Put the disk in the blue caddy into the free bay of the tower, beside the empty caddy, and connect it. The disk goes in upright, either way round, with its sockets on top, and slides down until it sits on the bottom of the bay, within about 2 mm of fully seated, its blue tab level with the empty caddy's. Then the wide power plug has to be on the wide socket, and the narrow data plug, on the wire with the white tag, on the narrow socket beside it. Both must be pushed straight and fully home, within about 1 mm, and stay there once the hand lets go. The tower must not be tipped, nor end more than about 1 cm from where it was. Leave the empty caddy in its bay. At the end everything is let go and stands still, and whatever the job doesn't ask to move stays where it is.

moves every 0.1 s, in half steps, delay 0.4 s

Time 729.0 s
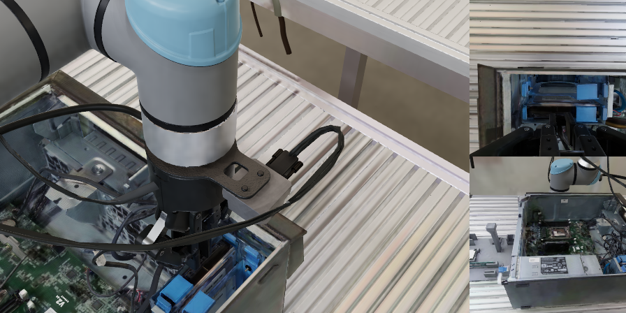C547 R490640339498600501436500423013

R500508500
R500508500
R499510501
R499510501
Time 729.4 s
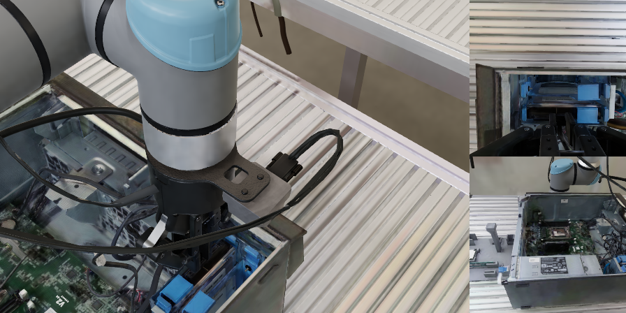C547 R490641339498600501436500423013

R499510501
R499510501
R499508501
R499508501
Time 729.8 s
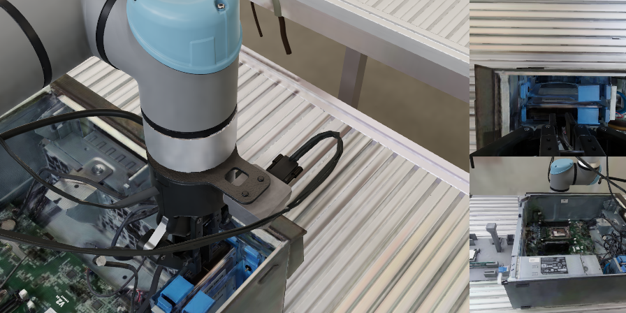C547 R490642339498600501436500423013

R499510501
R499510501
R500500500
hold
